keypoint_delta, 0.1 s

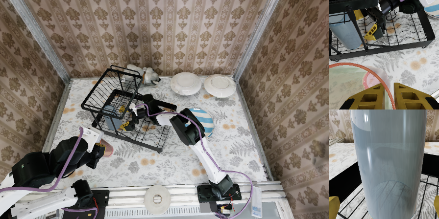R -225 845 509, -97 14 -19, -19 5 98, 97. L -236 657 268, 34 69 65, 90 -2 -44, 8. Camera 924, 1 83 56, 100 -1 0

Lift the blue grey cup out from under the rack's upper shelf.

R472501500495491504500489505 L498497501491499508506498500
